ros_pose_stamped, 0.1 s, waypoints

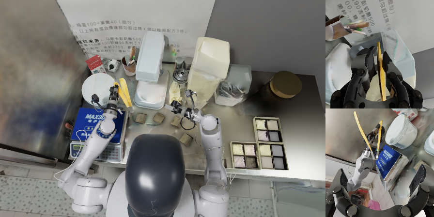R 469 -31 342, 37 92 -9, 47 -27 -84, 121. L 570 281 303, 100 -4 7, -8 -31 95, 9. Camera 55 -27 1302, 37 2 -93, 8 -100 1
right_pose: {position: {x: 0.4690, y: -0.0311, z: 0.3420}, orientation: {x: -0.736, y: -0.068, z: -0.307, w: 0.600}}
right_gripper: {position: 0.1206}
left_pose: {position: {x: 0.5702, y: 0.2805, z: 0.3026}, orientation: {x: 0.561, y: 0.388, z: 0.585, w: 0.438}}
left_gripper: {position: 0.0090}

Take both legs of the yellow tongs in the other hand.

right_pose: {position: {x: 0.4713, y: 0.0099, z: 0.3472}, orientation: {x: -0.698, y: -0.055, z: -0.277, w: 0.659}}
left_pose: {position: {x: 0.5524, y: 0.2500, z: 0.3102}, orientation: {x: 0.503, y: 0.421, z: 0.580, w: 0.483}}
left_gripper: {position: 0.0000}
